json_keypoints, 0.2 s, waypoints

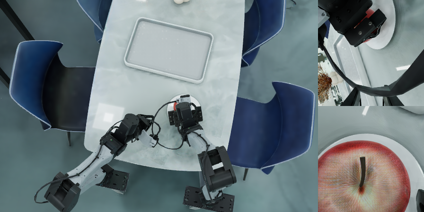R 358 -55 45, 63 15 -76, 34 -94 10, 98. L 260 77 134, 66 -46 -59, -48 33 -81, 25. Camera -116 -38 1499, 31 7 -95, 21 -98 0
{"right": {"points": [282.8, -72.4, 136.9, 338.5, 0.5, 39.7, 378.1, -109.7, 51.1]}, "left": {"points": [180.5, 133.0, 204.7, 249.4, 84.9, 116.3, 271.0, 70.0, 152.3]}}

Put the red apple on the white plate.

{"right": {"points": [243.9, -91.5, 195.2, 301.6, -17.2, 100.1, 340.8, -128.2, 110.6]}, "left": {"points": [180.0, 132.7, 204.9, 248.7, 84.8, 116.1, 270.4, 69.8, 152.3]}}
